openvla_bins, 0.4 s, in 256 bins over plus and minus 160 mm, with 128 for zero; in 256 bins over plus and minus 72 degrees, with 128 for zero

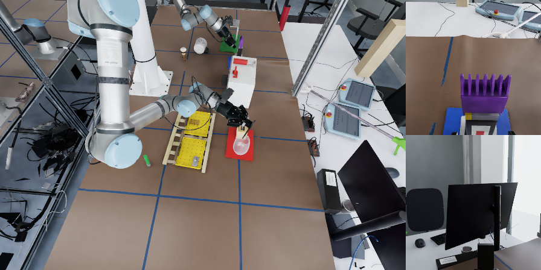R 215 -50 961, 81 56 -16, -57 68 -47, 18. L 229 -656 1505, 70 46 55, -7 81 -58, 59. Camera 1014, 1 -57 -82

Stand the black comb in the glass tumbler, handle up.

127 154 166 128 128 128 1 128 128 128 128 128 128 171
